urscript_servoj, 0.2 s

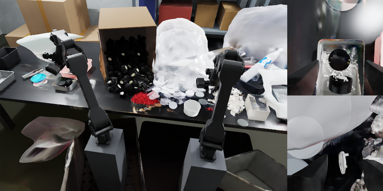R joints -8 114 77 -38 -3 -12, 414 -284 15, 25 1 -97, 7 -100 1, 36. L joints 42 126 114 -61 -18 -44, 337 599 114, 2 43 -90, 100 -3 1, 53. Camera -485 -30 714, 75 12 -65, 16 -99 0
servoj([-0.1476, 1.9869, 1.3371, -0.6667, -0.0505, -0.2158]) # right
rq_move(147) # right
servoj([0.7304, 2.1912, 1.9974, -1.0594, -0.3063, -0.7658]) # left
rq_move(97) # left

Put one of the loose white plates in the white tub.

servoj([-0.1470, 1.9908, 1.3412, -0.6736, -0.0482, -0.2152]) # right
rq_move(163) # right
rq_move(92) # left
